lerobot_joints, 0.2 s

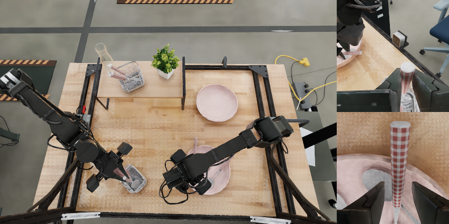R joints 28 133 107 -65 -1 -15, -192 -63 34, 1 -1 -100, 75 66 0, 29. L joints -39 67 42 -9 0 -1, -229 177 193, -52 -65 -55, -78 62 1, 11. Camera -271 9 910, 38 3 -92, 2 -100 -2
{"right_j1.pos": 27.6, "right_j2.pos": 133.1, "right_j3.pos": 107.0, "right_j4.pos": -65.3, "right_j5.pos": -0.5, "right_j6.pos": -15.2, "right_grip.pos": 35, "left_j1.pos": -39.0, "left_j2.pos": 67.2, "left_j3.pos": 41.9, "left_j4.pos": -8.8, "left_j5.pos": 0.4, "left_j6.pos": -1.2, "left_grip.pos": 13}

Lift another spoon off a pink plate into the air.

{"right_j1.pos": 27.6, "right_j2.pos": 133.2, "right_j3.pos": 107.3, "right_j4.pos": -65.5, "right_j5.pos": -0.5, "right_j6.pos": -15.2, "right_grip.pos": 35, "left_j1.pos": -38.9, "left_j2.pos": 67.4, "left_j3.pos": 42.2, "left_j4.pos": -9.3, "left_j5.pos": 0.4, "left_j6.pos": -1.1, "left_grip.pos": 0}
